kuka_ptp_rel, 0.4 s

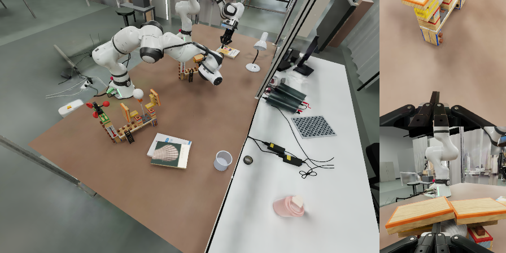R joints -2 57 36 -86 49 101 -128, 451 -25 173, -63 77 -13, 77 63 0, 0. L joints -53 12 42 -126 -50 123 127, 503 302 172, -11 -55 -83, -96 26 -4, 0. Camera 865 -1173 860, -23 55 -80, 89 46 6

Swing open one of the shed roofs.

R: PTP_REL {A1 -1.58, A2 -3.19, A3 0.82, A4 -3.19, A5 0.94, A6 -0.18, A7 0.02}
R: GRIP(0.0)
L: GRIP(0.3)
